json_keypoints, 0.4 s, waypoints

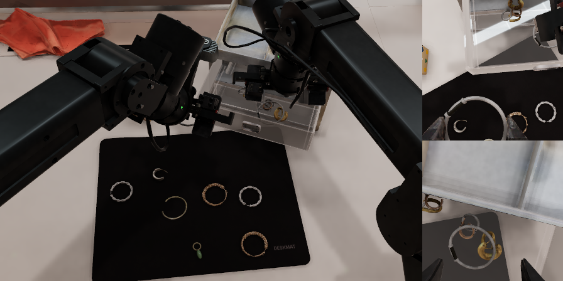R 485 -141 133, 34 -4 -94, -12 -99 0, 57. L 419 19 186, 52 -22 -82, -38 -92 1, 49. Camera 0 -13 713, 56 -1 -83, -2 -100 -1
{"right": {"points": [444.0, -136.9, 246.0, 489.6, -103.0, 133.4, 480.5, -180.0, 133.2]}, "left": {"points": [355.9, 46.0, 284.6, 405.6, -12.3, 186.1, 432.0, 50.9, 185.8]}}

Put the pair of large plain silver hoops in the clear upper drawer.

{"right": {"points": [395.2, -226.3, 285.2, 439.4, -193.4, 173.0, 435.8, -263.6, 173.0]}, "left": {"points": [411.6, -29.0, 260.6, 472.5, -85.6, 168.5, 494.6, -26.7, 168.4]}}
